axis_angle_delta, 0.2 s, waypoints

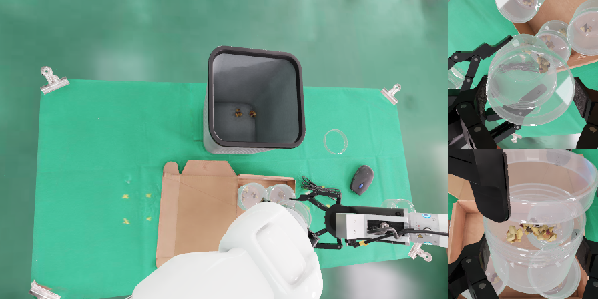R 399 -114 181, 10 70 -71, 99 -9 4, 80. L 399 -84 233, -2 -46 -89, 64 68 -36, 84. Camera 459 197 850, 16 -22 -96, -6 -98 21

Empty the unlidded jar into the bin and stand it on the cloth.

right rotation: 0.77 -0.07 -0.63 0.2; gripper: 6.2
left position: 0.1 0.9 0.3; rotation: 0.64 -0.54 0.54 0.2; gripper: 7.2
